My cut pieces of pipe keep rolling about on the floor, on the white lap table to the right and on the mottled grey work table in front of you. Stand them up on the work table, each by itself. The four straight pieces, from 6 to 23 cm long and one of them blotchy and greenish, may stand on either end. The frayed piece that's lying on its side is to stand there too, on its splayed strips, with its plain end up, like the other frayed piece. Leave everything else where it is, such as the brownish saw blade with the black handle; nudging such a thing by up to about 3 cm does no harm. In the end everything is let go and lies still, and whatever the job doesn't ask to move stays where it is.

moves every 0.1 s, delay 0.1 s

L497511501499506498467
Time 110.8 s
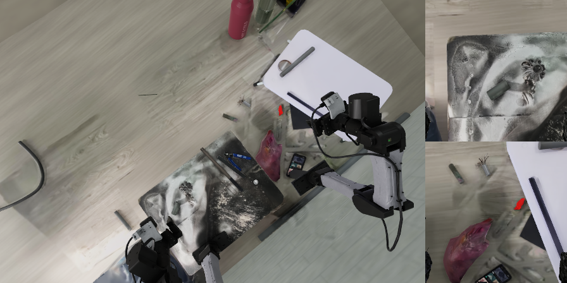C586 R598694287475589539584499554094 L449694186473589538583501556094

L493522502498512496467
L489537499502522493483
L487545498508531492500
L489550497515537493500
L492548501522542494500
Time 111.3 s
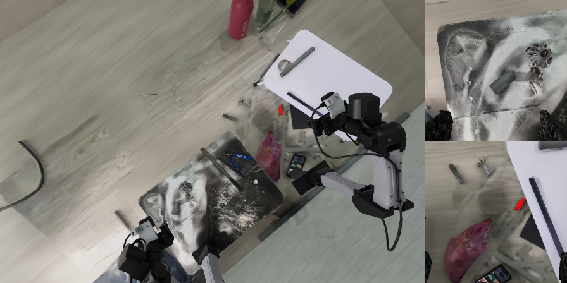C586 R598694287475589539584499554094 L444710180490591539591492541062

L497549503527543496500
L499549502531543498500
L504553501534541500500
L506554500537539502500
L512553504536534503500
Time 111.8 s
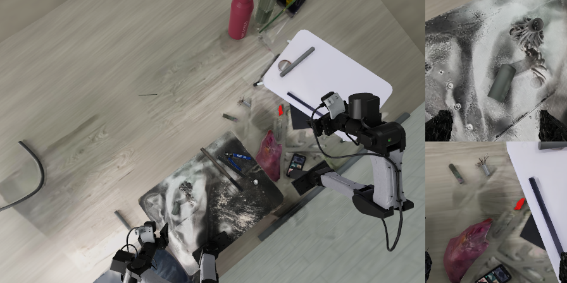C586 R598694287475589539584499554094 L442736175524576560597475494062

L515549506534529505500
L515535512526519506500
L513523516520511505500
L508507514514505504500
L505499511510502501500
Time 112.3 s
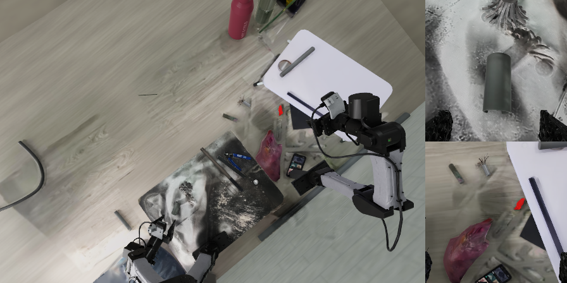C586 R598694287475589539584499554094 L446755176537562569592484465062

L506495509508500498500
L508494508507500496500
L510493507506500494500
L510492507506500494500
L510492506505499493500
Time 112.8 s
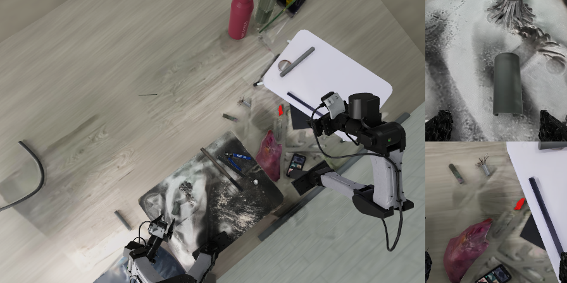C586 R598694287475589539584499554094 L445755177535562570593488464062

L510492506505499493500
L510492506505499493500
L510492506505499493500
L510492506505499493500
L510492506505499493500
L510493505504500493500
L510495504503500494500
L508497502502500494500
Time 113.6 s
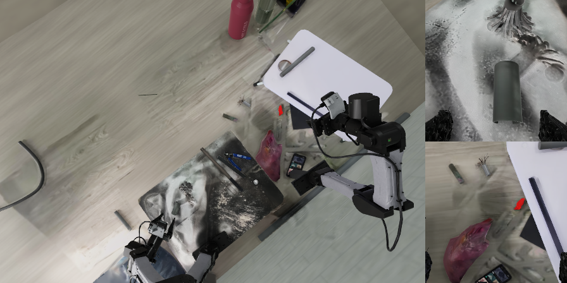C586 R598694287475589539584499554094 L446754178536559572593488464062

L507498500501500495500
L506498500500500496500
L506498500500500496500
L506498499500500496500
L506498499500500496500
L506498499500500496500
L505498499500500496500
L505498500500500496500
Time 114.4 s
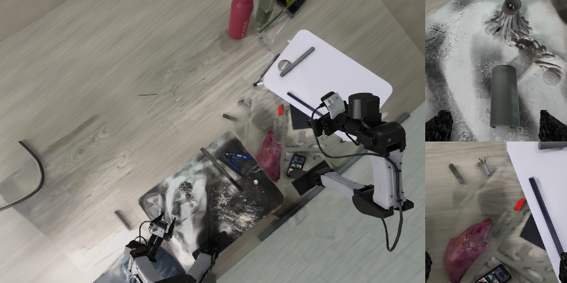C586 R598694287475589539584499554094 L447754178537558573592487464062

L505499500500500497500
L504499500
L504499499
L503499499
L503499500
L504501500
L506504501
L507506502
L506508503499499498500
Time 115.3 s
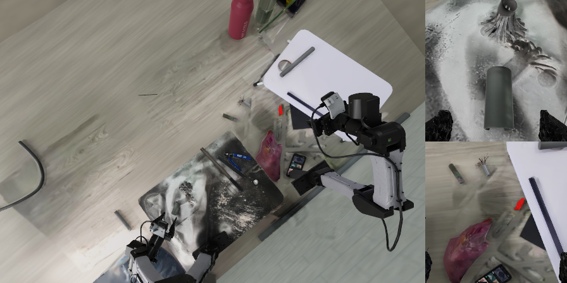C586 R598694287475589539584499554094 L449754178539557573592484463062

L502508504
L500509504
L499509504
L499509504
L499510504
